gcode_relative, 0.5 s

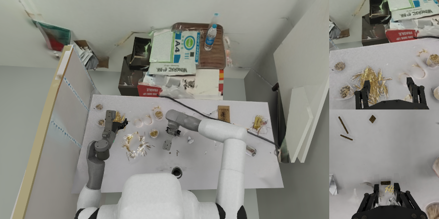R 424 -91 28, 0 0 -100, 33 94 0, 29. L 469 215 198, 80 -14 -59, -16 -99 1, 72. Camera 74 -16 1253, 39 -2 -92, -4 -100 1

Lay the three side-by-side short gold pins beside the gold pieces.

T1 G91 G1 X0.5 Y-0.1 Z-4.9 A0.0 B0.0 C0.0 S28.7
